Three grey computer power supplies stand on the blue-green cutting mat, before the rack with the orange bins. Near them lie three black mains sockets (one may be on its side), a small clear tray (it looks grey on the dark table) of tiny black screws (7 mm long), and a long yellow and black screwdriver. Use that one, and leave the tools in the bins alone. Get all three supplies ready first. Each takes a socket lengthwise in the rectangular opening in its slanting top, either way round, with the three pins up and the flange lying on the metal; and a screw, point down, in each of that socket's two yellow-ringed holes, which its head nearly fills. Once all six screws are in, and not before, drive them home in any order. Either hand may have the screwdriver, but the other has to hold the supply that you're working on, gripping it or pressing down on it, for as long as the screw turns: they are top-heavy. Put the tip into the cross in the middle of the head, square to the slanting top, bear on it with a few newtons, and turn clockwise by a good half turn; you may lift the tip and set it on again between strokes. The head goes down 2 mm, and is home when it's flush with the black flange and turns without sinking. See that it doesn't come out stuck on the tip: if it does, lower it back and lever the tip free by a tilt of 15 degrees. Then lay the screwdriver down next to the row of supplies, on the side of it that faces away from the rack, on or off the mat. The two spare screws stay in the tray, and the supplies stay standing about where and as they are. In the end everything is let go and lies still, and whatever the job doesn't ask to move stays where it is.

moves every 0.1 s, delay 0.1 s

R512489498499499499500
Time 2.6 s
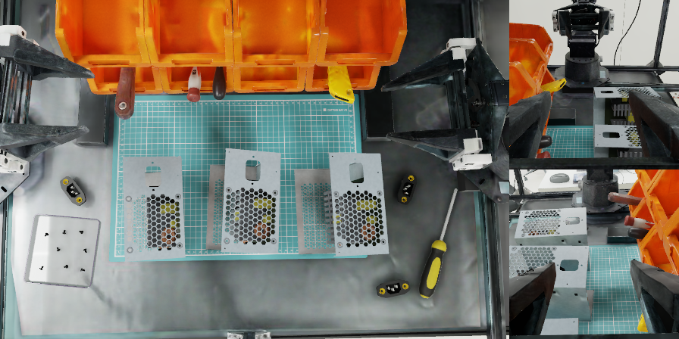C580 R544630290401513495496503600057 L460614287600496500500496400057

R525478497499499498500
R522486486496495493489
R513498474493491488489
R506512466493489484493
R503517465494489484500
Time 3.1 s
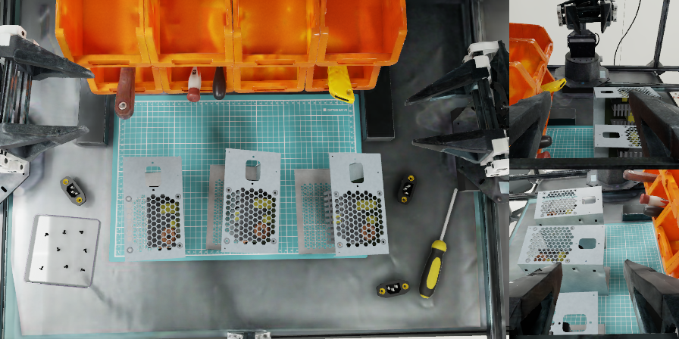C580 R552630285404525488490510599047 L460614287600496500500496400057

R503520465496489483500
R504522466497490482500
R503512477498493488500
R504512477499494488500
R506515475499495485500
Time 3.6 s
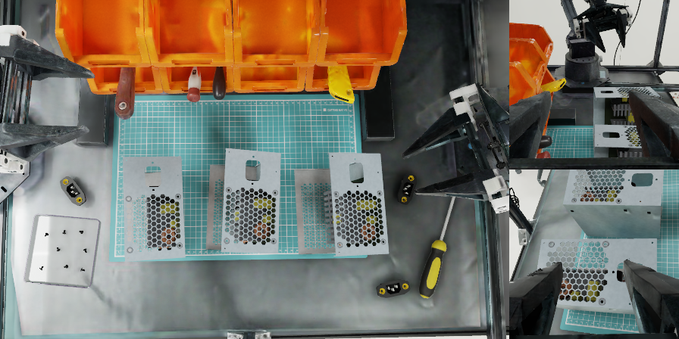C580 R554641272416548474482521596046 L460614287600496500500496400057

R505511478500494488500
R506511476501494488500
R506514475502496485500
R505509478502495489500
R506511476504495489500
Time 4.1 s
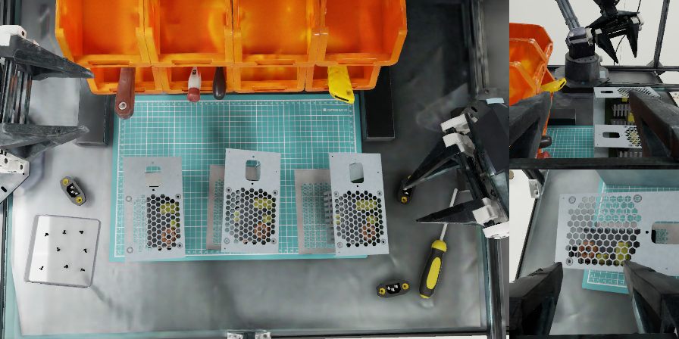C580 R559649262432566468479525595046 L460614287600496500500496400057

R506513474504497486500
R505510476503496489500
R505511475505496489500
R505514472506497488500
R506512474506496490500
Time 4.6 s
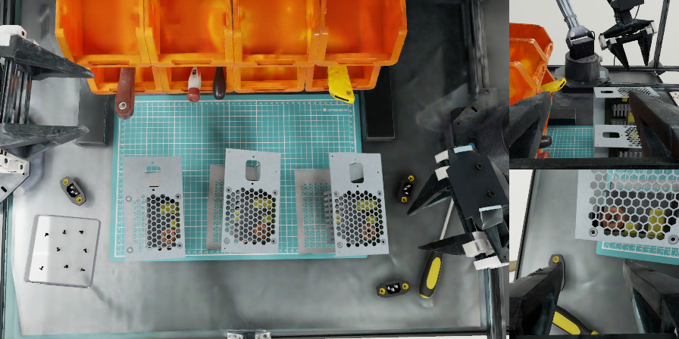C580 R562657253449581472482522596046 L460614287600496500500496400057

R505512473506496490500
R505515472507498489500
R506515472507498490500
R507516471508497491500
R508519471509497491500
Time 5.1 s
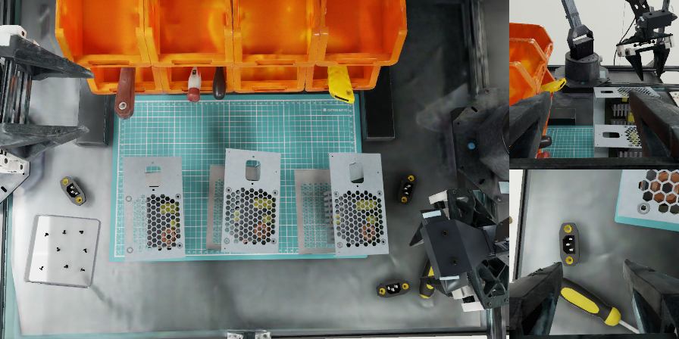C580 R565665244464591480482514597046 L460614287600496500500496400057

R509520471509497492500
R508523474509498493500
R506522478508498494500
R505520482506498496500
R503514485504499497500
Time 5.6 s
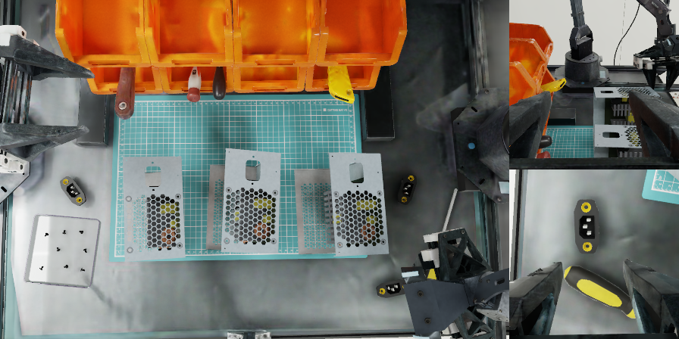C580 R569677234477597493481502598046 L460614287600496500500496400057

R499511490
R496508494
R494506497499499501500
R494505499
R495504500
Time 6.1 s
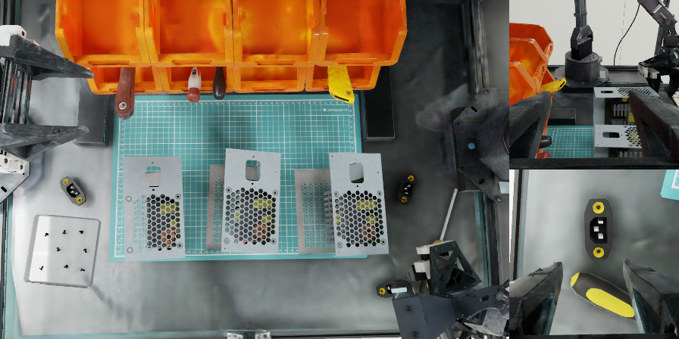C580 R569683231480598496480500598046 L460614287600496500500496400057

R495504502
R495505503
R496506504
R496503504
R498500502
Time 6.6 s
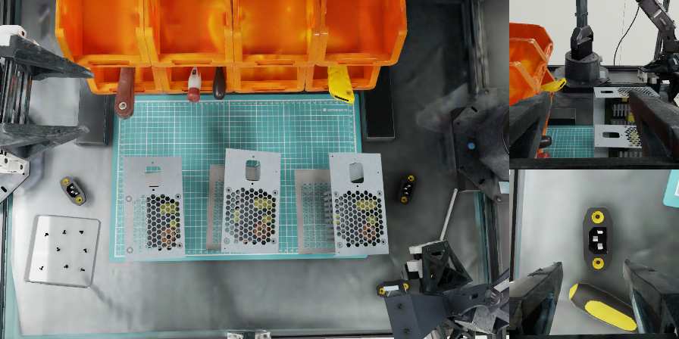C580 R567686232480598496480500598046 L460614287600496500500496400057

R498498502
R498497502
R499497502
R498497502
R499498501
R499497500
R500497500
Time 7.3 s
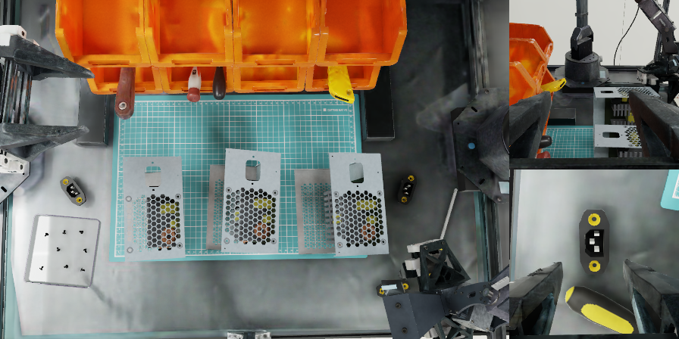C580 R567687232480598496480500598046 L460614287600496500500496400057

R499497499
hold
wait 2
R498507500501500500494
R496513499501500500494
R496517499
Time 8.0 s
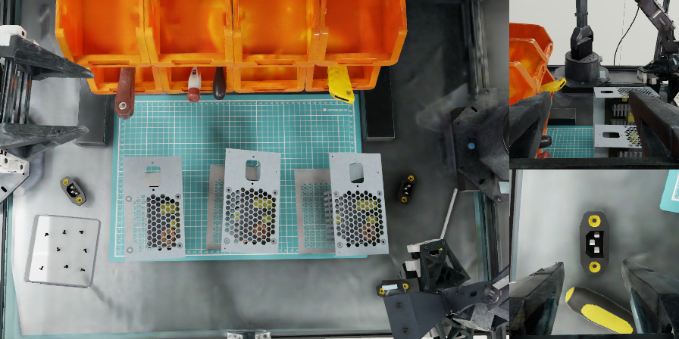C580 R566687232479598496479500598041 L460614287600496500500496400057

R497516500
R498514500
R499514500
R499513501
R499513501
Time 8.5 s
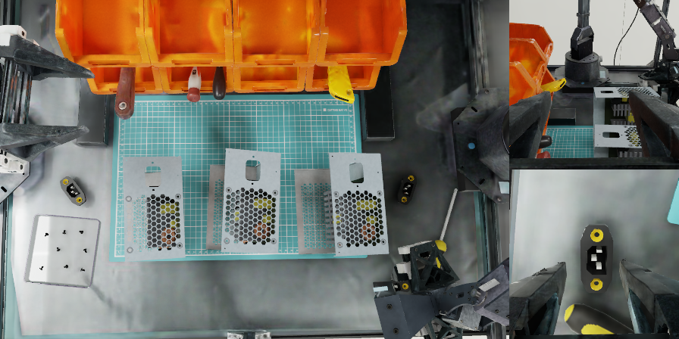C580 R565691231479598496478500598041 L460614287600496500500496400057

R499513501
R500511501
R501508501
R501505502
R501504502
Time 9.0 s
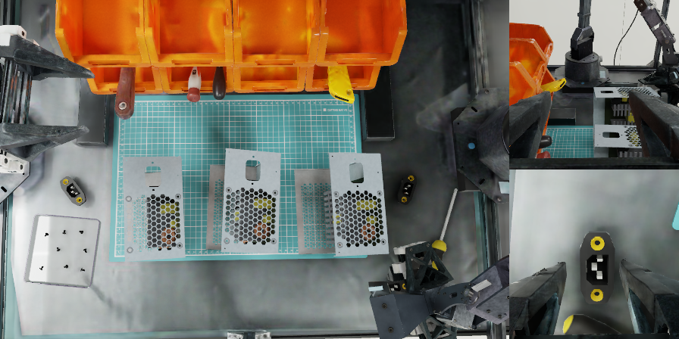C580 R564694231479598496478500598041 L460614287600496500500496400057

R501504501
R501504501
R501502501
hold
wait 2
R500500500500500500477
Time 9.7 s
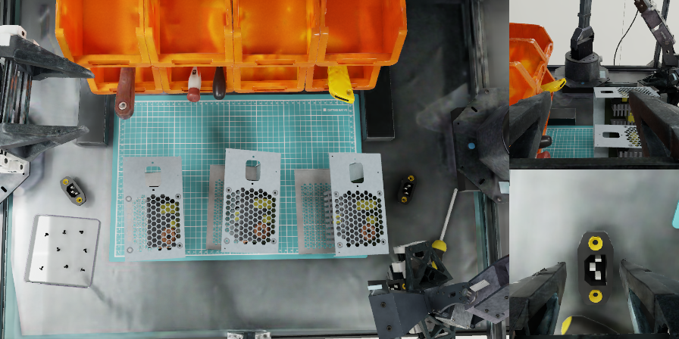C580 R565695232479598496479499598041 L460614287600496500500496400057

R500500500500500500477
R500500500500500500487
R500500500500500500494
R500500500500500500494
R500500500500500500494
R499481499500500500504
R498462499
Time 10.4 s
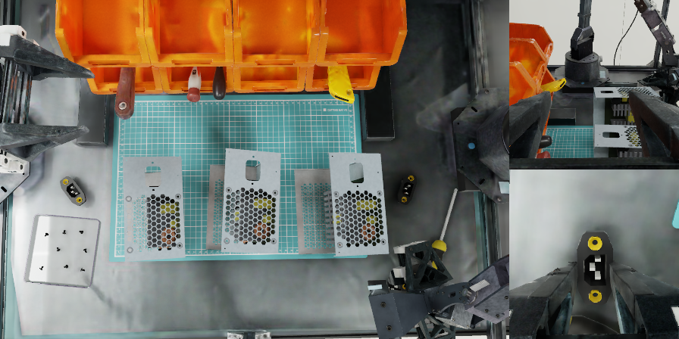C580 R565695232479598497479499598024 L460614287600496500500496400057

R495448493
R491444487
R482446488499494501500
R473447492499488500500
R465451501499484500500
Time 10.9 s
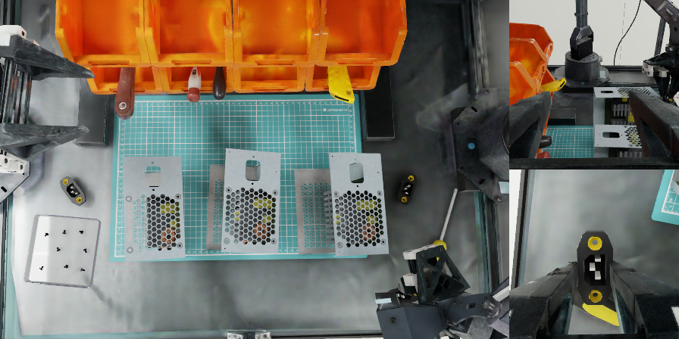C580 R561675230482598498472497596024 L460614287600496500500496400057

R461454508498481500500
R462455512497480501500
R464456514497479502500
R465458516497479503500
R467460517497479503500
